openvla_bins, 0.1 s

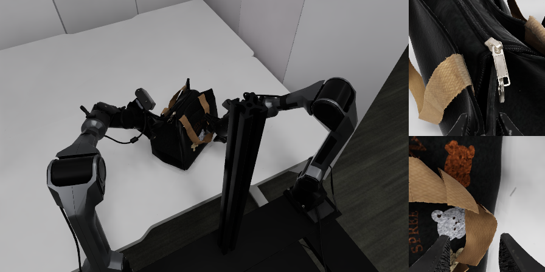R 26 -4 1068, -44 29 85, 77 61 19, 33. L -151 -48 1002, 57 2 82, 55 73 -40, 16. Camera 937, 0 -61 -79

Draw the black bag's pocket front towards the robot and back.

129 124 124 136 123 118 86 128 128 128 128 128 128 0
